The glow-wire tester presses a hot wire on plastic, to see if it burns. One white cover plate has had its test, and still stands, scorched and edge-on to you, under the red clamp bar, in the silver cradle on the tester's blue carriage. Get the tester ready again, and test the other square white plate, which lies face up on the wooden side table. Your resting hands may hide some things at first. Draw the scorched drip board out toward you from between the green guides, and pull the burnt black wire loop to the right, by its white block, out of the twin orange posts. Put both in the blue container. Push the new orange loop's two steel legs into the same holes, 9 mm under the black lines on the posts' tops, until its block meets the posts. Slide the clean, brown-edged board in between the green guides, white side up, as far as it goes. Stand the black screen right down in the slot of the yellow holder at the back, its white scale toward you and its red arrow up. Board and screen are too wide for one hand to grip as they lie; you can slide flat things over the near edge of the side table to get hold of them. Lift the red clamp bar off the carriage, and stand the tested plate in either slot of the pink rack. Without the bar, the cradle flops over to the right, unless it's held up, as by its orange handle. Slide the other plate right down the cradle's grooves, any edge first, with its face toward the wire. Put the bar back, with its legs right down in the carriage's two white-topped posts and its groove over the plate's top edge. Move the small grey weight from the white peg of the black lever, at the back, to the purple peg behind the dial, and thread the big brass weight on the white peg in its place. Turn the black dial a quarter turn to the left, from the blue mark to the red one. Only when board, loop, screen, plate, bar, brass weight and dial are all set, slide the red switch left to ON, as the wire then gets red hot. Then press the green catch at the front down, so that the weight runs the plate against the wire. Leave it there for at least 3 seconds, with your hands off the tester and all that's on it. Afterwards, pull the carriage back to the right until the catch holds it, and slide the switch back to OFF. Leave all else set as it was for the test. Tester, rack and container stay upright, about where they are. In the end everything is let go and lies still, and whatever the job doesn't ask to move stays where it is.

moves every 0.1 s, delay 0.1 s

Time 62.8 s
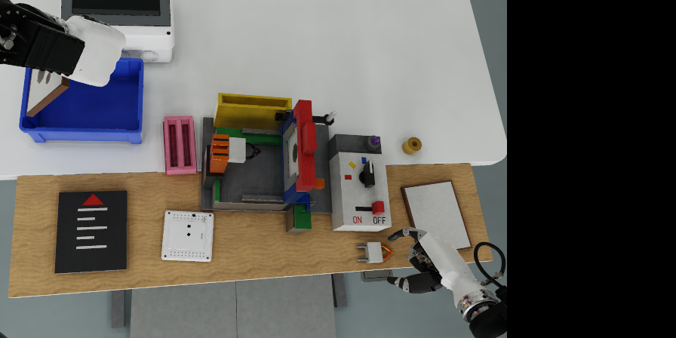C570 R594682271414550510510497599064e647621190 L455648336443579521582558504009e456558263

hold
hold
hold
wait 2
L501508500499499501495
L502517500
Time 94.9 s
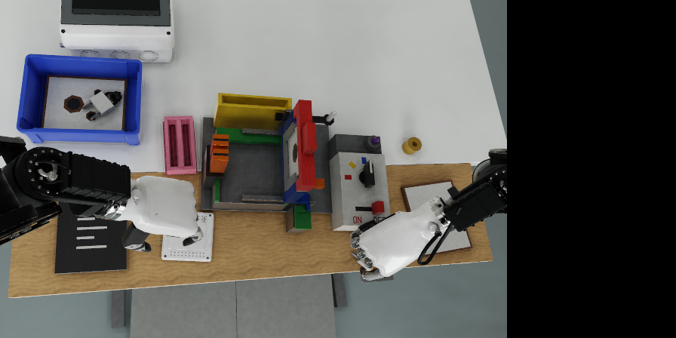C570 R586686272537590475441502419055e639585275 L495669272502585447598508518048e448566257

R502508498e493503503
R501507500
R501506500
R502506498
R502506499
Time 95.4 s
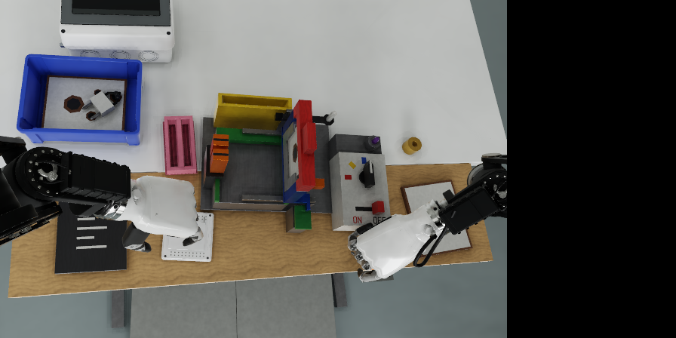C570 R586689271537590475441502419055e637587275 L495669272502585447598508518048e448566257

R501504499
R501502499
R501502499
R501502499
hold
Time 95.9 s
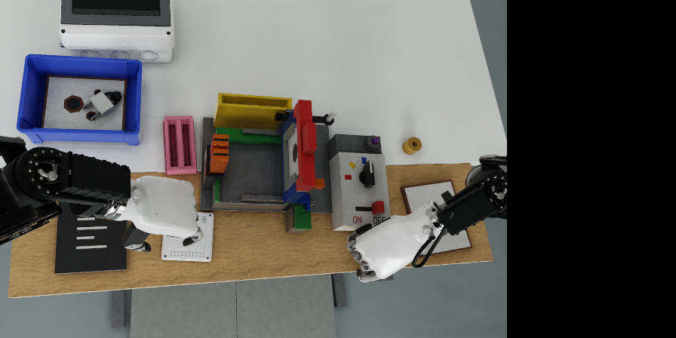C570 R587691271537589475441502419055e636588275 L495669272502585447598508518048e448566257

hold
hold
R501500500500500499460
R500500500500500499460
R500499500500500500468
R500499501500500500468
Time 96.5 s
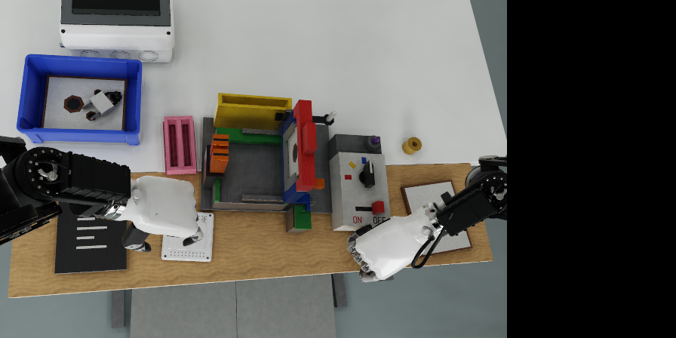C570 R587691271537589475441502419035e636588275 L495669272502585447598508518049e448566257

R500499501500500500468
hold
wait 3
R500491500
R500481500
R490483500500503501490
